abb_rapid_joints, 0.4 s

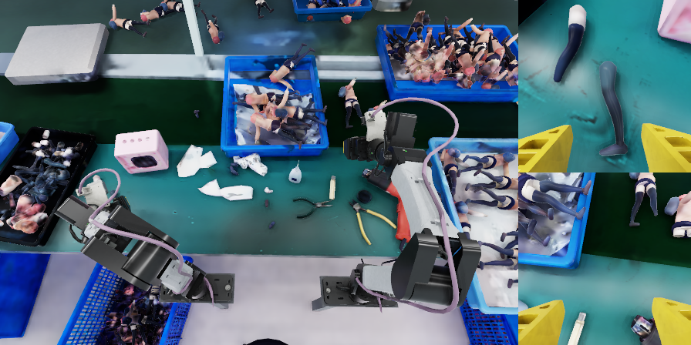R joints -7 80 61 -28 -12 -12, 386 -239 177, 68 13 -72, 18 -98 -1, 67. L joints 62 89 39 -3 23 26, 222 513 52, 61 31 -73, 47 -88 2, 52. Camera -96 46 890, 47 2 -88, 2 -100 -1
T_ROB_R: MoveAbsJ [-6.5,80.4,61.0,-28.5,-11.5,-11.9], vmax, fine, tool0;
T_ROB_R: g_MoveTo 67.3;
T_ROB_L: MoveAbsJ [62.2,89.0,39.2,-3.4,23.3,26.4], vmax, fine, tool0;
T_ROB_L: g_MoveTo 51.6;

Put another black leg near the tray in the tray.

T_ROB_R: g_MoveTo 67.5;
T_ROB_L: MoveAbsJ [62.0,88.5,39.3,-3.4,24.1,26.7], vmax, fine, tool0;
T_ROB_L: g_MoveTo 51.7;
